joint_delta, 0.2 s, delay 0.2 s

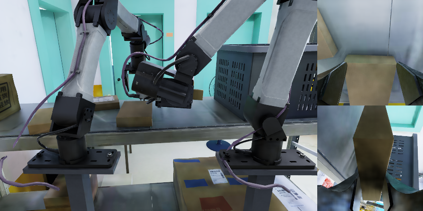R joints 85 80 33 -24 75 -15, 183 -55 128, 97 0 -25, 25 -8 96, 29. L joints -15 122 104 -53 -7 -18, 446 124 89, 35 4 -94, 8 -100 -1, 87. Camera -415 8 285, 95 3 -31, 3 -100 -1

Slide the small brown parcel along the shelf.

R472453503520481368471 L506530530492515524500
